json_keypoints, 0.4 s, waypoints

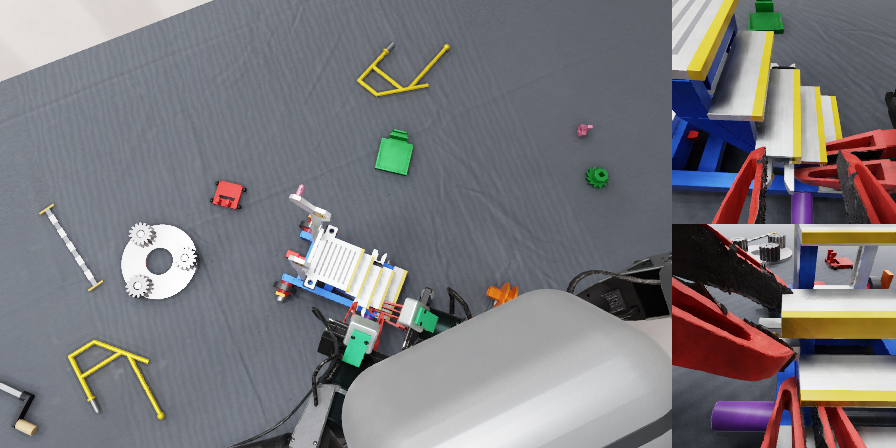R 243 -24 44, 72 65 -26, 67 -74 1, 8. L 237 3 92, 58 -65 -49, -74 -67 2, 35. Camera 217 68 923, 21 -10 -97, -44 -90 0
{"right": {"points": [157.0, -101.4, 75.6, 233.5, -13.3, 44.2, 252.2, -33.8, 44.4]}, "left": {"points": [167.4, 81.2, 150.3, 216.8, -15.4, 92.1, 257.2, 21.5, 91.0]}}

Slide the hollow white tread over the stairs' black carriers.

{"right": {"points": [157.1, -101.4, 75.5, 236.4, -16.3, 44.2, 249.8, -31.1, 44.3]}, "left": {"points": [170.0, 74.5, 150.6, 218.9, -21.8, 91.8, 258.8, 14.2, 90.6]}}
